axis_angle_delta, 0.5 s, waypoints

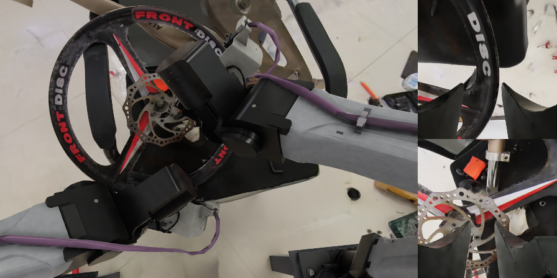R 339 -10 641, 81 6 -58, -29 -82 -49, 28. L 185 105 530, 40 -14 -91, -87 25 -42, 46. Camera 57 3 1044, 42 -8 -90, -9 -99 5

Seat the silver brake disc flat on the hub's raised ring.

right gripper: 2.7
left position: -0.2 0.3 -0.5; rotation: 0.52 0.86 0.02 0.9; gripper: 4.6
